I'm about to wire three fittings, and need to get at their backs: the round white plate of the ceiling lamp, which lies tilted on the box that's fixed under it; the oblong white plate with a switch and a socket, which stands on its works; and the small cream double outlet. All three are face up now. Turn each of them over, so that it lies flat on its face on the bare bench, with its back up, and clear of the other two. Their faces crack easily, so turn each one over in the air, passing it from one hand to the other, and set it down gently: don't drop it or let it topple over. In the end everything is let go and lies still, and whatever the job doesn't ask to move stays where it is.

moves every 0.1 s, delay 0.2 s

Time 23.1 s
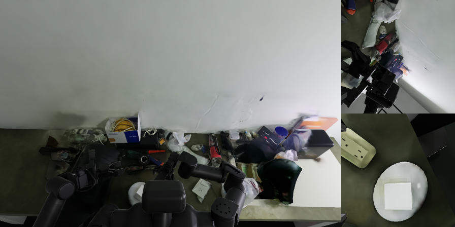C549 R497775349474595485417486553106e591731330 L446726352591519537541439432092e376724254

R599522499502504482500e550471462
R590515493501503484500e541471462
R576509489500503487500e532474465
R558505489500502490500e523480472
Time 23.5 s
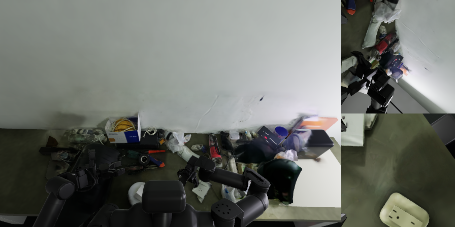C549 R538787350499599490418505557106e612721315 L446726352591519537541439432092e376724254

R534502492500501494500e512488483
R513501496e504495494
R502501499
hold
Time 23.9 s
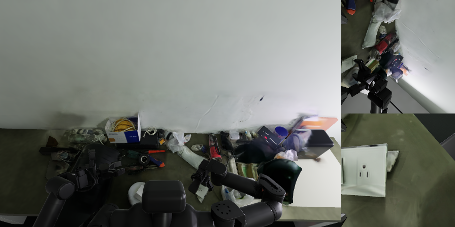C549 R558788346511599489421515560106e621713305 L446726352591519537541439432092e376724254

hold
hold
R500506500
R501512499
R501515497
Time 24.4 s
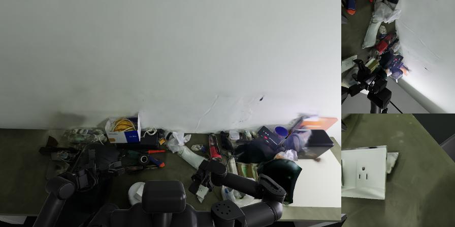C549 R558789345511599489421515560106e621713305 L446726352591519537541439432092e376724254

R501515497
R500510498
R501511498
R501513498
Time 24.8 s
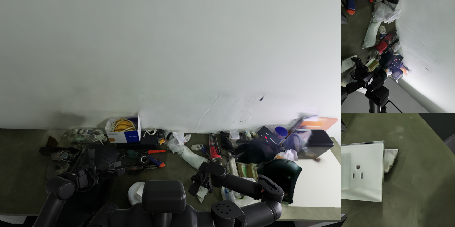C549 R558794345511599490421515559106e620715305 L446726352591519537541439432092e376724254

R501515497
R501516497
R501511498
R500505498499501500460
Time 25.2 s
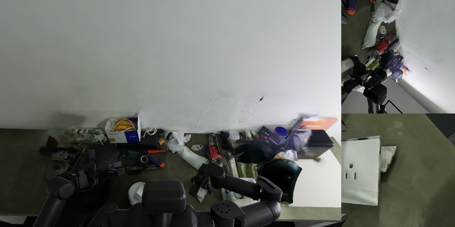C549 R558799345511599490421515560106e620716305 L446726352591519537541439432092e376724254

R500501500500501500460
R500501500500501500460
R500501499500500500460
R500500499500500500460
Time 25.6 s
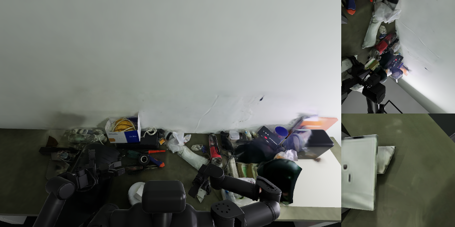C549 R559801344511599489421515560086e620717305 L446726352591519537541439432092e376724254

R500500500500500500460
R499497500
R499493500
R498489500
R498487502
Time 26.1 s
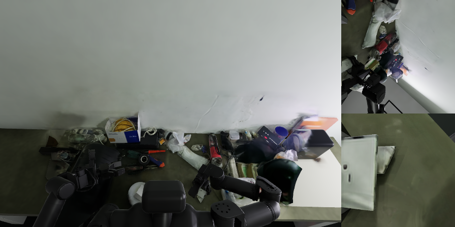C549 R558800344511599489421516560086e620717305 L445726352591519537541439432092e376724254

R497486502
R497485502500501501490
R496484503497502504490
R495484503495503507490
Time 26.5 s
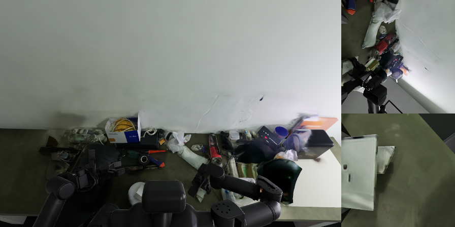C549 R557796343511599488421516560086e620716305 L445726352591519537541439432092e376724254

R495484505493504510490
R495483505491505512490
R495482507490506513490
R495482506490506514490
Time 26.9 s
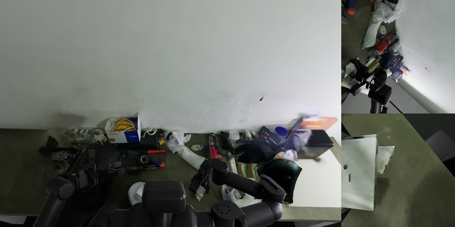C549 R554790343497597478422512562086e621713304 L445726352591519537541439432092e376724254

R494482506490506514490
R493481505489506513490
R492481505489506513490
R491480505489506514490
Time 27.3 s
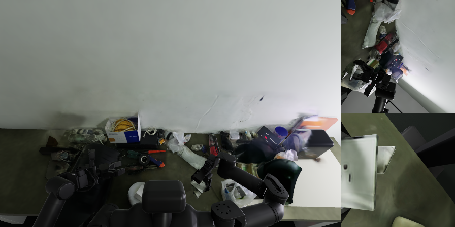C549 R551783344474590464426506567086e622711304 L445726352591519537541439432092e376724254

R491480504489506514490
R490480504489505514490
R489480503489505514490
R488479503489506514490
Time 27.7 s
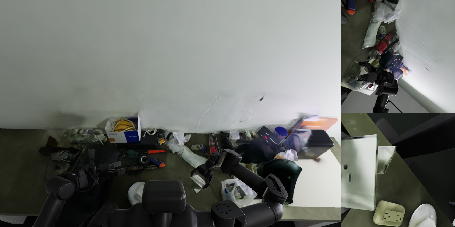C549 R547774345453575453431502572086e621712305 L445726352591519537541439432092e376724254

R488479503489506514490
R488478503489505514490
R488478503488505514490
R487477503488505514490
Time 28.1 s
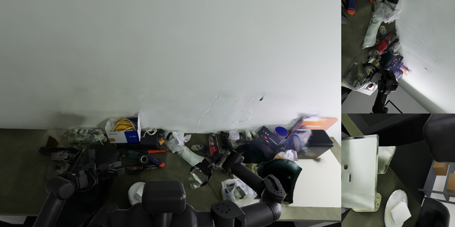C549 R541766346434554447437499578086e620714305 L445726352591519537541439432092e376724254

R487477503489505514490
R486477503489505514490
R486477503489505514490
R486476503489505515490e497503503
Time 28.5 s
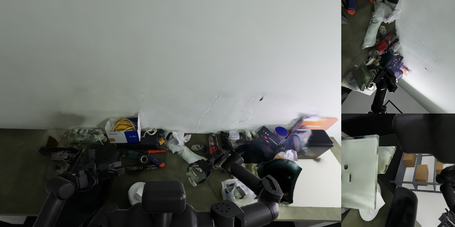C549 R536756347421529446444500583086e619717306 L445726352591519537541439432092e376724254

R486476503489505515490e497503503
R486477503488505514490
R485476503488505514490
R484477501489505514490
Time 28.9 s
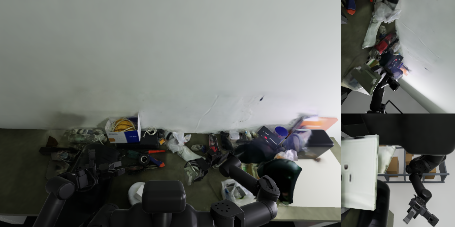C549 R530746349413502450450502587086e618719307 L445726352591519537541439432092e376724254

R484476501489505515490
R485475501489504515490
R485475501489504515490
R485475501488505515490
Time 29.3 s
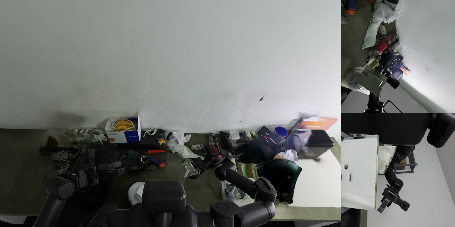C549 R524737350412475460457507590086e616723307 L445726352591519537541439432092e376724254

R486477501488505515490
R487477501489505515490
R487478501490504514490
R487478501491504513490
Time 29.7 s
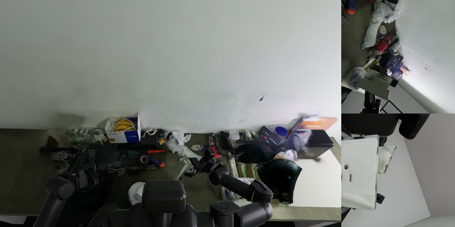C549 R518727352417450473462514592086e614728306 L445726352591519537541439432092e376724254

R489481501494503509490
R491483500496501506490
R496489501498500503490
R499494499
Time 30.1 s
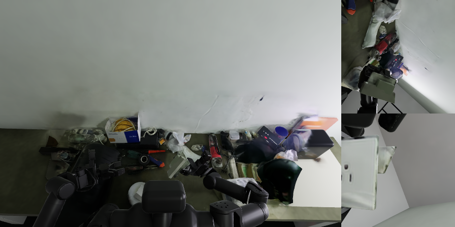C549 R513720353425436484465519592086e612732306 L445726352591519537541439432092e376724254

R500497500
R500497500
R501498501
R501498500
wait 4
L502500502500500501500e498497502
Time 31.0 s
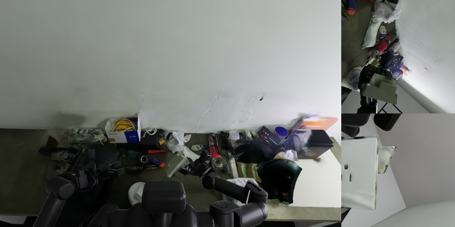C549 R512718353426434485464519591086e611732306 L445726352591519537541439432092e375724255

L507500507502500505500e492489507
L516499513506502509500e486478515
L528498515508504511500e481469525
L540497514509506511500e480464535
L552496510511509509500e482462544
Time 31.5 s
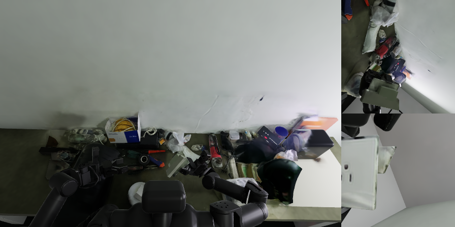C549 R512718353426434484464519591086e611732306 L450726356589525538545448428092e372718260

L562495503511511506500e486463551
L568494493509512503500e492468556
L569492485508512499500e498474557
L565490479506511496500e504481553
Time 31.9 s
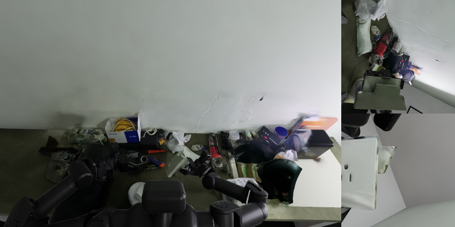C549 R512718353426434484464519591086e611732306 L472723360590528533541465416092e366703278

L555491475503510495500e507488546
L541492477502508495500e507493535
L524495485500505496500e505497521
L510499493e502499508
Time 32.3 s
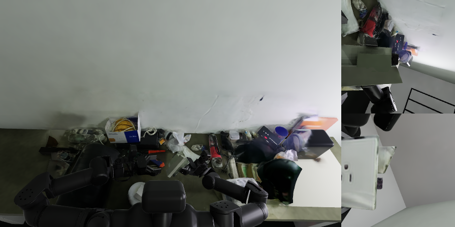C549 R512718353426434484464519591086e611732306 L496718352595521522527471408092e368696298

L502499498
hold
hold
hold
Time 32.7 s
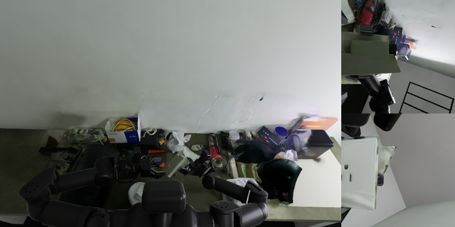C549 R512718353426434484464519591086e611732306 L500718348596519519524470408092e370695303

hold
L510500503501499500500
L519501505
L518503502
L514503503
L512503503
L511503502
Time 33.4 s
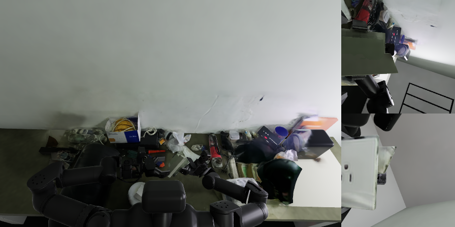C549 R512718353426434484464519591086e611732306 L506718350596518520525471408092e372694311

L509502502
L508501502
L505500502
L504501502
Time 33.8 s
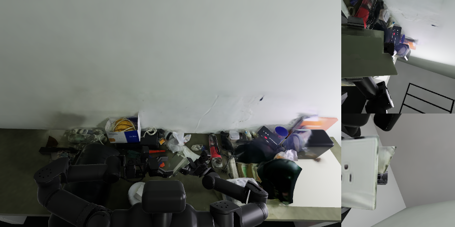C549 R512718353426434484464519591086e611732306 L510719350596518520525471408092e375693316

L505501502
L507501502
L506501501
L503500501500500500460
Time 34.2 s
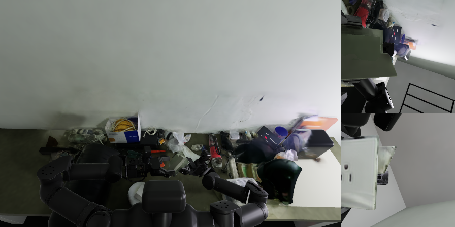C549 R512718353426434484464519591086e611732306 L512719351596518520525471408092e377693319

L501500501500500500460
L500500501500500500460
L500500500500500500460
L500500500500500500460
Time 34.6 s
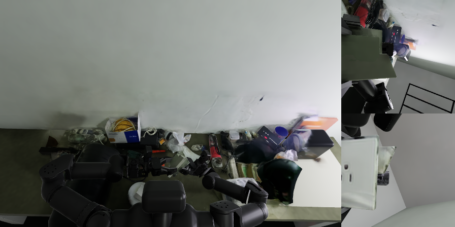C549 R512718352426434484464519591086e611732306 L513719351596519520525470408064e378693320

L500500500500500500460
hold
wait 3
R500500501500500500521
R500500501500500500521
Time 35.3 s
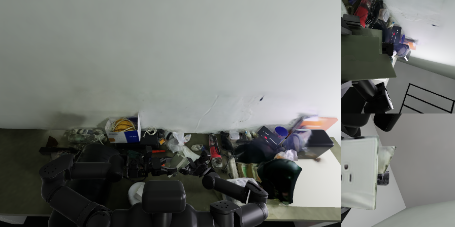C549 R512718352426434484464519591086e611732306 L513719351596519520525470408064e378693320

R500500500500501500518
R500501500500500500506
hold
hold
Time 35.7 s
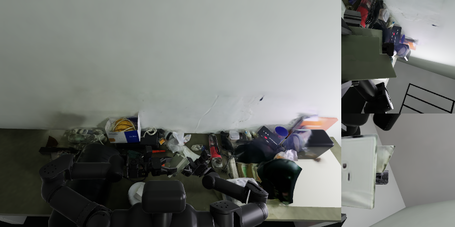C549 R512717353426434485464519592106e611732306 L513719351596519520525470408064e378693320

hold
R504504501
R508508502
R511510504
R511510504
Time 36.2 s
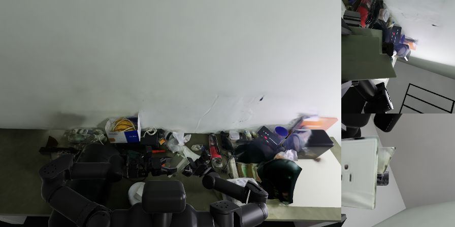C549 R513718353426434484464518591106e611732306 L513719351596519520525470408064e378693320

R511510504
R511510503
R507507502
R508500503
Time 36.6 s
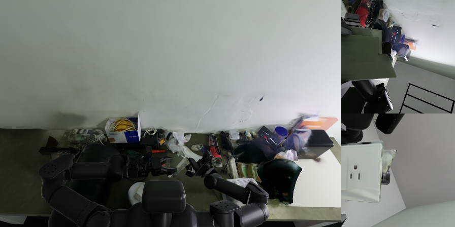C549 R517722354427434484464518591106e612732305 L513719351596519520525470408064e378693320

R511495503
R513493503
R512491502
R511492502
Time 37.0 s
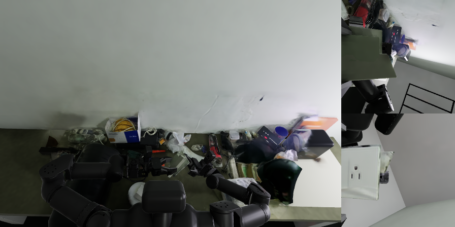C549 R521722355426434485464519591106e613731304 L513719351596519520525470408064e378693320

R510493502
R508494502
R518485504
R529476507
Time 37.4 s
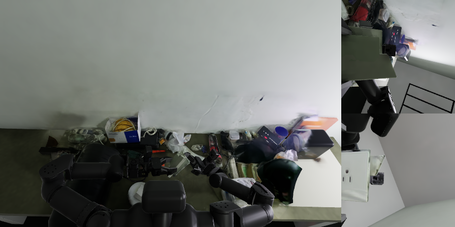C549 R525720356426434485464519591106e616727303 L513719351596519520525470408064e378693320

R520483505
R505494501
hold
hold
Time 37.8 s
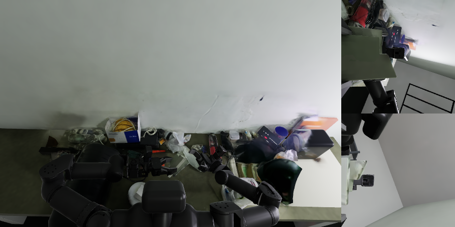C549 R533714358426434485465518592106e619722301 L513719351596519520525470408064e378693320

hold
L502505500500500502490e502500503
L505520501499501506490e506504510
L510539502498502511490e513509519
L514556503497502516490e520516527
L517567500497503519490e527524532
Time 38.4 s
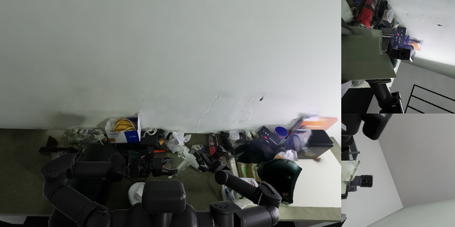C549 R533714357426434484464519592106e619722301 L515725352595525519526472408064e380694323

L520572497497504519490e533533533
L524573493497504519490e539542531
L527571489497504518490e545549527
L529564484498504516490e548554519
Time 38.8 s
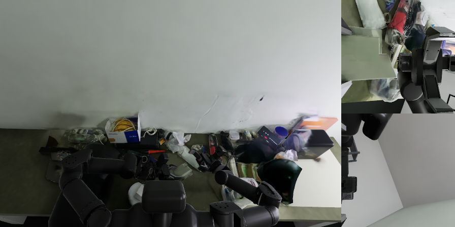C549 R533714357426434484464518592106e619722301 L521754351584551515530478407064e392705335

L530557481498504515490e550557509
L532547478497503512490e550556501
L531538478497502509490e548551493
L527530478497501508490e542544488
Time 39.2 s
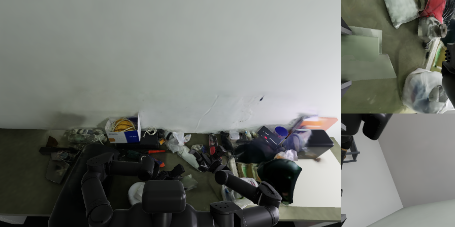C549 R533714357426434484464519592106e619722301 L532780345569571510529485406064e411725341

L522522480496500506490e536536486
L517515484497501503490e527526487
L510509491498500502490e516515491
L505503496e507506496
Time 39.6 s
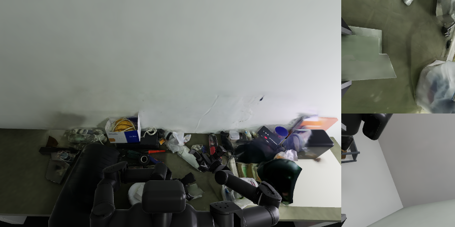C549 R533714357426434484464519592106e619722301 L541792337561579506529485405064e427741337

L502500499
hold
hold
hold
